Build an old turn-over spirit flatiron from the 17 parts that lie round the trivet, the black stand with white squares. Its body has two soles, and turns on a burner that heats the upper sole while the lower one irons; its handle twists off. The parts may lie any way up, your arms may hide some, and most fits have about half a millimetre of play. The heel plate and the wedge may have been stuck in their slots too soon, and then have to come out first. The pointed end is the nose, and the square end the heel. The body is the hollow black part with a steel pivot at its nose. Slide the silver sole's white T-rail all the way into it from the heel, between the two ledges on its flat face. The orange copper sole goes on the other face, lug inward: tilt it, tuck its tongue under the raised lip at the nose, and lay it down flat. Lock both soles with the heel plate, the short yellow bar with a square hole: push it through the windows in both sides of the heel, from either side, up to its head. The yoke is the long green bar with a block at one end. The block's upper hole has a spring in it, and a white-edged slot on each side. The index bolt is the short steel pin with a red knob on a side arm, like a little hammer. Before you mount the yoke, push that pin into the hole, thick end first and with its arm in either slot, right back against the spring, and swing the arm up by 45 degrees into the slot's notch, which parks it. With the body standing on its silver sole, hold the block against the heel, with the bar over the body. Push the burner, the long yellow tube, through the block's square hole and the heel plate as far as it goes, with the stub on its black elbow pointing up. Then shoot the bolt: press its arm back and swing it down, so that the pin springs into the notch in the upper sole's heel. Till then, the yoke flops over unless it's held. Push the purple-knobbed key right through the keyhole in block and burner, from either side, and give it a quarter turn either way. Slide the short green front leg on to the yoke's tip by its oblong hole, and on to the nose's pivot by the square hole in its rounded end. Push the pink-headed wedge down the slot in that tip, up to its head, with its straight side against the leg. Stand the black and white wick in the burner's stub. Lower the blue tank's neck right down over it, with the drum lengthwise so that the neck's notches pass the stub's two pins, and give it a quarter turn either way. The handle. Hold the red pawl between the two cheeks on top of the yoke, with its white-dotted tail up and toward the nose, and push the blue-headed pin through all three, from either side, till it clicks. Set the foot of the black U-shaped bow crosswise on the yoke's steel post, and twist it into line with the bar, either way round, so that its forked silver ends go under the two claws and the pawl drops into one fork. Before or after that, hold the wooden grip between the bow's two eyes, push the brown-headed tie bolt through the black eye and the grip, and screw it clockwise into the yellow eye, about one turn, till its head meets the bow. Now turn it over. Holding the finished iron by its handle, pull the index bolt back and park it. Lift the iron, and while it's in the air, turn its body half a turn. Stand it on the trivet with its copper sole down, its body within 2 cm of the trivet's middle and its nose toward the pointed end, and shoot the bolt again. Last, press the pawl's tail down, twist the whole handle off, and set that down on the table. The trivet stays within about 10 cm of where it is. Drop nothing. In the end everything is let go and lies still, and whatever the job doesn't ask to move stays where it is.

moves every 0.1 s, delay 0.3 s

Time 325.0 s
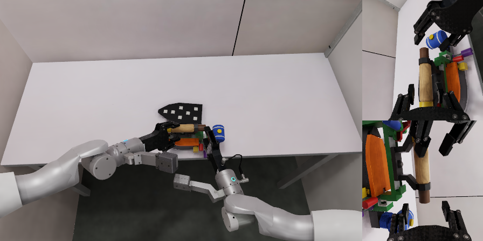C562 R520680334473517595501402518058e608640254 L499677333571546553502575434039e389612259

hold
L507504505
L513508510
L515510512
L514510512
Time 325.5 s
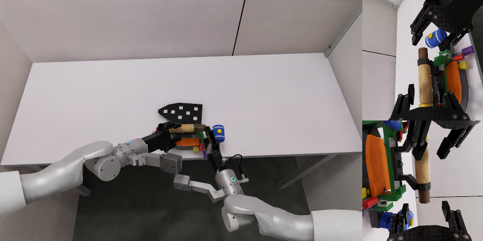C562 R520680334473517595501402518058e608640254 L501678334570546555501576435039e391612261

L513508510
L511506508
L506503505500500500461
L502501502500500500461
